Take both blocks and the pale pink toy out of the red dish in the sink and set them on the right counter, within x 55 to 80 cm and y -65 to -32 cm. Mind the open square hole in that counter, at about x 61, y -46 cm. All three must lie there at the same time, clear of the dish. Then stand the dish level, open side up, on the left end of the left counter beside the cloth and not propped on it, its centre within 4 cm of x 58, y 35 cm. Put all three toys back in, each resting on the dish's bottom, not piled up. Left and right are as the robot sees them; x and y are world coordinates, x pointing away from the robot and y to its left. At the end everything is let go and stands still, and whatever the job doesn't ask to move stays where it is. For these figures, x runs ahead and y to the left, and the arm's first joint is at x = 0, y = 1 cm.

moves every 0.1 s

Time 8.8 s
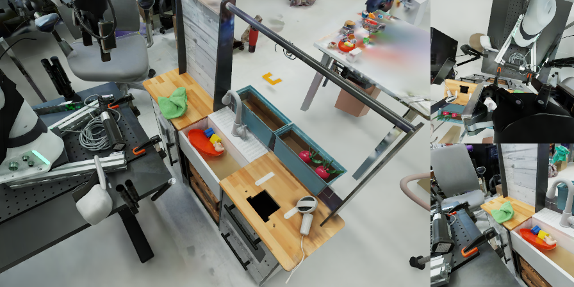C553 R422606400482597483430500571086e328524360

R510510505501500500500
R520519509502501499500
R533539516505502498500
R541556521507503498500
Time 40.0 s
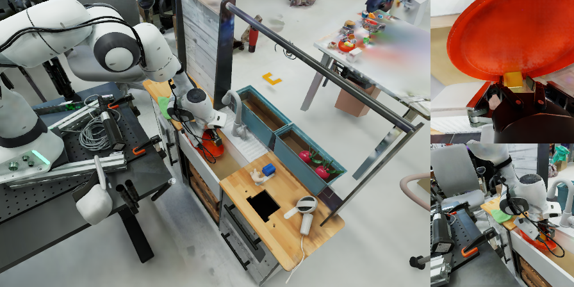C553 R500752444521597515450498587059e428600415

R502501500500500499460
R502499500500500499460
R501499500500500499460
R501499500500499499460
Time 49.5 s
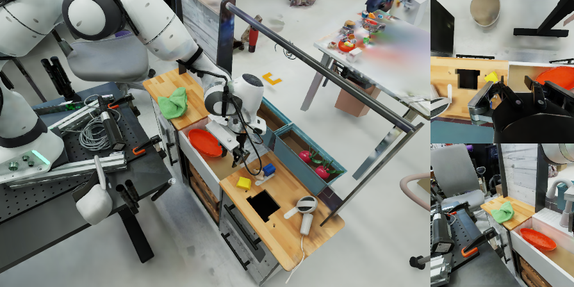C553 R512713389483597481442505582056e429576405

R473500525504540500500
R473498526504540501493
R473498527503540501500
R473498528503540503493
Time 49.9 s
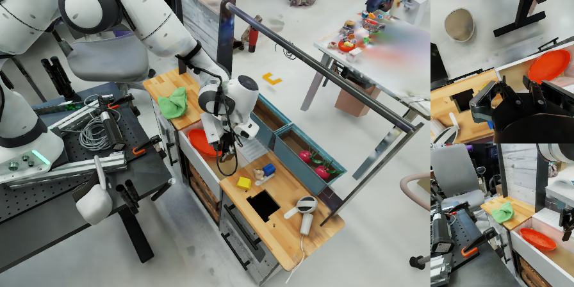C553 R504714396477597492479503598047e427573407

R473498528502541504500
R473498528502540505493
R474498528501540506500
R475498529501540507493
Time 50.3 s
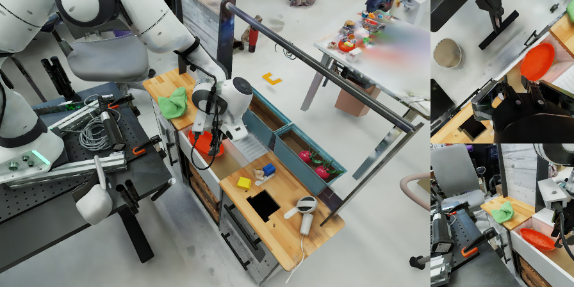C553 R495715404472596502519504598039e426571408

R475498529501540507500
R476499530501539508494
R477499530501539509500
R479501530501538509494
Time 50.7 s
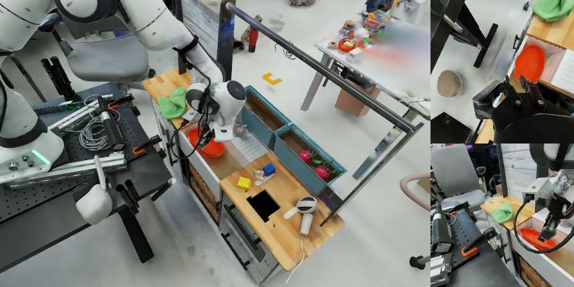C553 R486716412467594513555508583032e424569410

R481502529501537508500
R485505526501531507495
R489506523502526506500
R493509519502519504500
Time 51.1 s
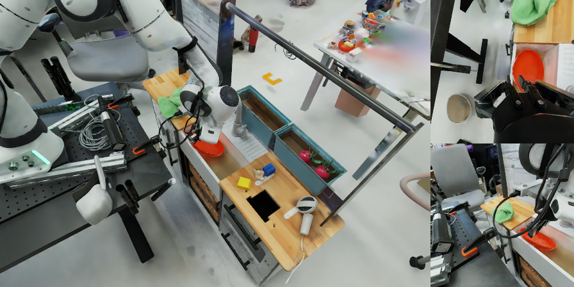C553 R479718418465591522576514564026e424569410

R496511515502513502500
R501509510501508500500
R506507506501505499500
R510505504501504498500
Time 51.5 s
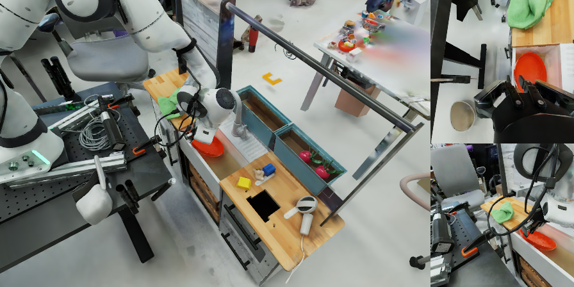C553 R476720421464590525580515558026e424569411

R511504503501503498500
R511504503501503498500
R511504503501503498500
R510504503
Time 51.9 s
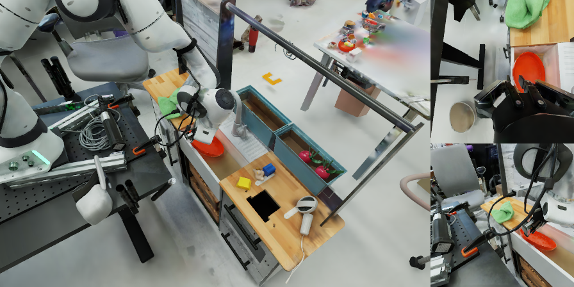C553 R477720421466590526581514557026e424569411

R508504502
R506504501
R505504500
R503503500
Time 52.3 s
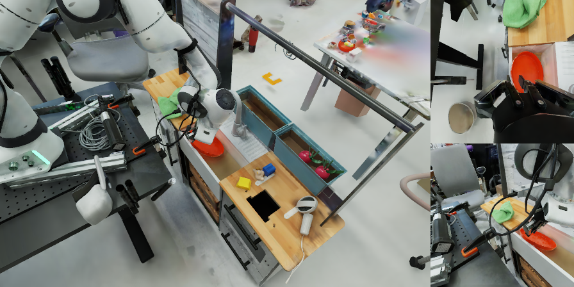C553 R479720422467591526582513556026e424569411

R502502499
hold
hold
hold
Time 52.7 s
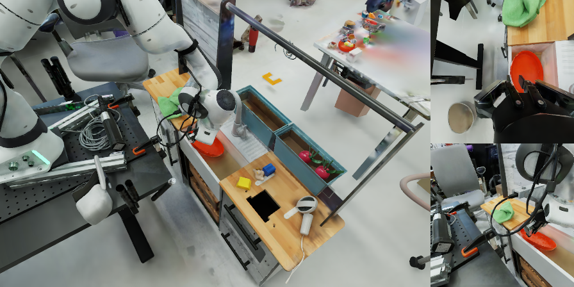C553 R479721421467591526582513556026e424570411

hold
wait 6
R498509504
R497520506
R494527508
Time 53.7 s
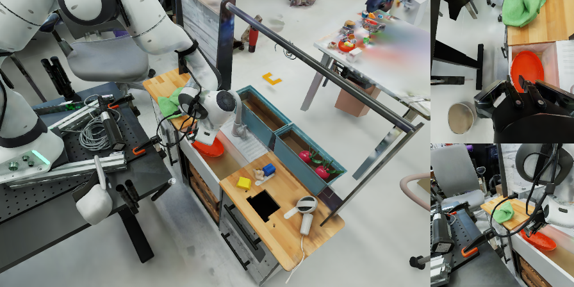C553 R478723422467590526582514556026e425571411

R493531508499499500500
R494528507
R496523505
R498516504
